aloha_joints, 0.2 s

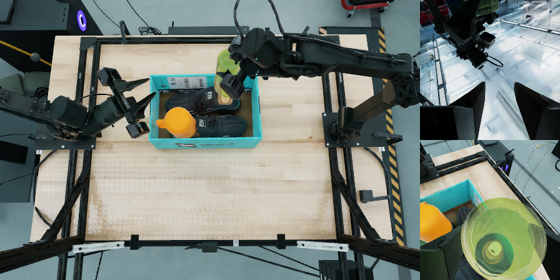R joints -9 87 90 -47 17 14, 116 -49 302, 38 63 -68, 86 -50 1, 66. L joints -13 56 24 55 -35 -152, 19 141 372, 37 -86 35, 85 47 24, 33. Camera -244 -4 981, 22 0 -98, -1 -100 0
[-0.233, 0.970, 0.427, 0.965, -0.608, -2.657, 0.41, -0.154, 1.520, 1.573, -0.813, 0.299, 0.240, 0.83]

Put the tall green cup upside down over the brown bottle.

[-0.233, 0.970, 0.427, 0.965, -0.608, -2.657, 0.42, -0.158, 1.499, 1.495, -0.759, 0.295, 0.236, 0.32]
